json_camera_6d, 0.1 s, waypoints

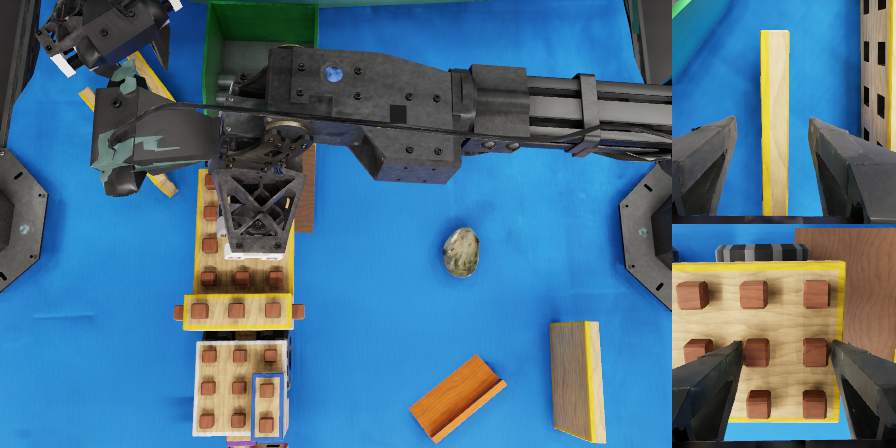R -88 -29 505, -30 23 93, -2 -97 23, 45. L -234 -191 646, 16 44 88, -80 58 -14, 38. Camera 681, 2 -21 -98
{"right": {"position": [-0.088, -0.029, 0.505], "rotation": [-0.953, -0.049, -0.299, -0.023, -0.972, 0.234], "gripper": 0.045}, "left": {"position": [-0.234, -0.191, 0.646], "rotation": [0.574, 0.683, -0.451, -0.802, 0.579, -0.145], "gripper": 0.038}}

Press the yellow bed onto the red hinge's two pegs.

{"right": {"position": [-0.098, -0.021, 0.508], "rotation": [-0.947, -0.061, -0.317, -0.014, -0.973, 0.230], "gripper": 0.031}, "left": {"position": [-0.236, -0.189, 0.647], "rotation": [0.581, 0.678, -0.449, -0.799, 0.580, -0.158], "gripper": 0.037}}
